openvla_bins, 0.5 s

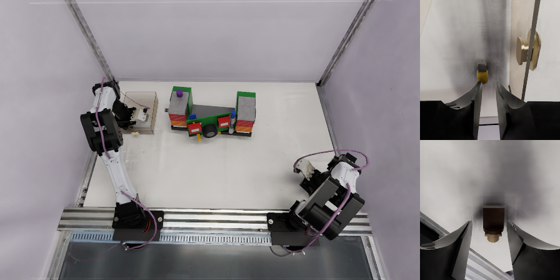R 433 214 951, -18 36 91, 60 -69 39, 47. L -403 -65 1108, 21 52 83, -8 85 -52, 19. Camera 956, -1 -50 -87

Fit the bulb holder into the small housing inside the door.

128 128 128 128 128 128 137 128 128 128 127 128 128 53
